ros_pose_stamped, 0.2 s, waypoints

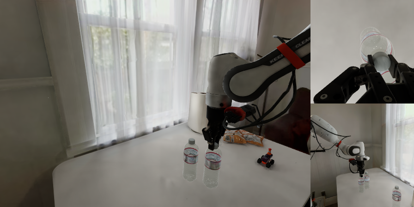R 474 137 196, -1 1 -100, -1 100 1, 28. Camera 176 628 536, 78 -55 -29, -58 -82 -1
pose: {position: {x: 0.4738, y: 0.1369, z: 0.1957}, orientation: {x: 0.005, y: -1.000, z: -0.003, w: 0.007}}
gripper: {position: 0.0279}

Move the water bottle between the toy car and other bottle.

pose: {position: {x: 0.4746, y: 0.1402, z: 0.1904}, orientation: {x: 0.001, y: -1.000, z: 0.000, w: 0.001}}
gripper: {position: 0.0001}
